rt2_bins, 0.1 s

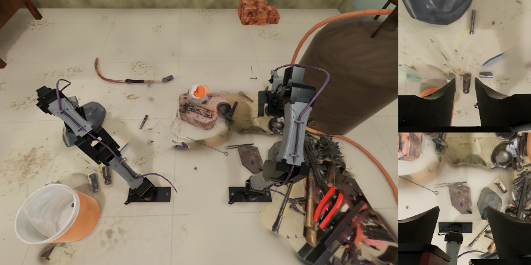R 276 -296 309, 50 0 -86, 2 -100 1, 87. L 255 556 196, 23 15 -96, 44 -90 -4, 35. Camera -193 19 944, 51 -1 -86, 0 -100 2

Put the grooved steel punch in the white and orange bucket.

0 128 128 128 128 128 128 0 144 115 121 126 130 116 147
